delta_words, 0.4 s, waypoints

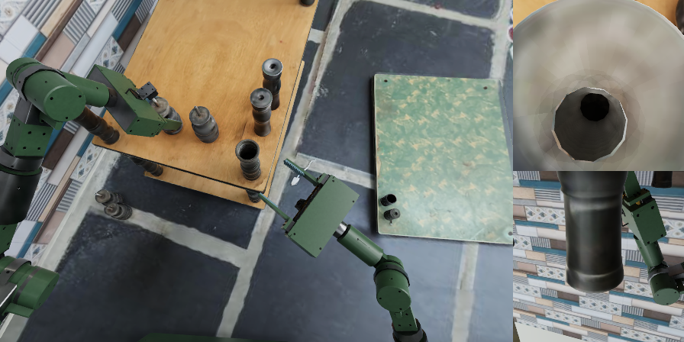R 21 556 145, -78 -11 62, -62 -1 -79, 85. L -245 579 325, 33 90 29, 66 1 -75, 86. Base. Camera 1009, -4 96 29, 100 4 0

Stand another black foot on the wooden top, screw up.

R right 0 tipaway 0 open 1 L left 55 up 21 near 87 tipaway 6 ccw 24 tipleft 7 open 1 B500500500
